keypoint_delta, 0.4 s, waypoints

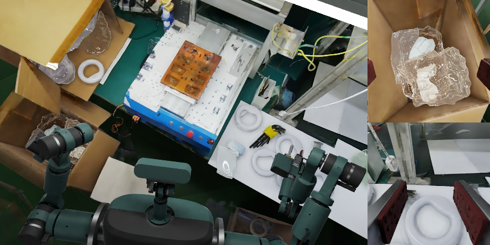R 487 1109 197, 44 37 82, 88 -1 -47, 37. L -623 1169 265, -50 76 41, 63 -1 78, 86. Camera 1275, 0 96 28, 100 0 0

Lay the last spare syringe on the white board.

R397415562515487499505487500 L500500500497500496503500504
